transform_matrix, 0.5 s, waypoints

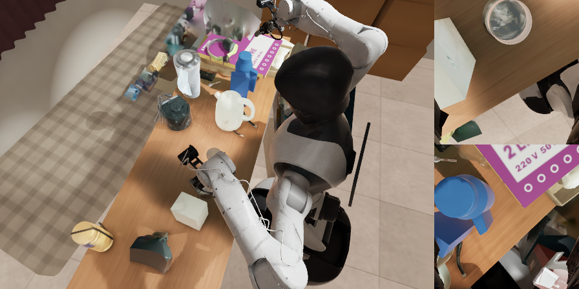R 370 -474 388, 48 -35 -80, -59 -81 1, 119. L 309 264 246, 30 -22 -93, -37 -92 10, 114. Camera 89 596 1165, 23 -45 -86, -89 -45 0
right matrix: 0.653 -0.587 0.479 0.370 -0.468 -0.810 -0.354 -0.474 0.596 0.007 -0.803 0.388; gripper: 0.119
left matrix: 0.878 -0.375 0.299 0.309 -0.320 -0.922 -0.218 0.264 0.357 0.095 -0.929 0.246; gripper: 0.114

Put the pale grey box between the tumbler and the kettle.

right matrix: 0.652 -0.587 0.480 0.370 -0.468 -0.810 -0.354 -0.474 0.596 0.006 -0.803 0.388
left matrix: 0.983 0.054 0.174 0.316 0.054 -0.999 0.007 0.378 0.174 0.003 -0.985 0.211; gripper: 0.116
